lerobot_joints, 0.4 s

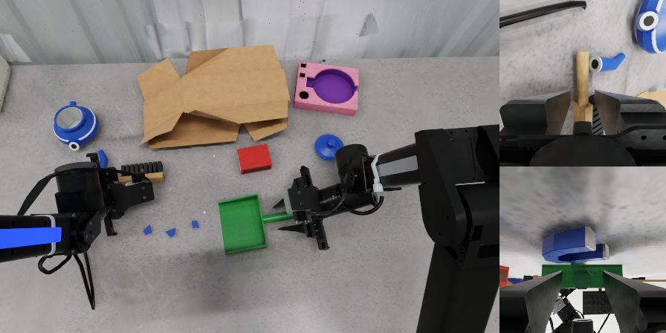R joints -1 131 60 -22 -54 -97, 315 -121 21, -3 82 -57, -100 -4 0, 46. L joints -4 121 48 24 -2 87, 433 232 20, 62 0 -78, 78 0 62, 30. Camera 139 -20 740, 38 -6 -92, -12 -99 1
{"right_j1.pos": -1.2, "right_j2.pos": 130.9, "right_j3.pos": 59.7, "right_j4.pos": -22.4, "right_j5.pos": -54.2, "right_j6.pos": -96.8, "right_grip.pos": 50, "left_j1.pos": -3.9, "left_j2.pos": 120.9, "left_j3.pos": 47.8, "left_j4.pos": 24.2, "left_j5.pos": -2.4, "left_j6.pos": 87.0, "left_grip.pos": 32}

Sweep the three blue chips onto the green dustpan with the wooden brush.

{"right_j1.pos": -1.2, "right_j2.pos": 130.9, "right_j3.pos": 59.5, "right_j4.pos": -22.0, "right_j5.pos": -54.2, "right_j6.pos": -96.3, "right_grip.pos": 50, "left_j1.pos": -3.9, "left_j2.pos": 122.4, "left_j3.pos": 48.7, "left_j4.pos": 25.0, "left_j5.pos": -2.4, "left_j6.pos": 87.1, "left_grip.pos": 20}
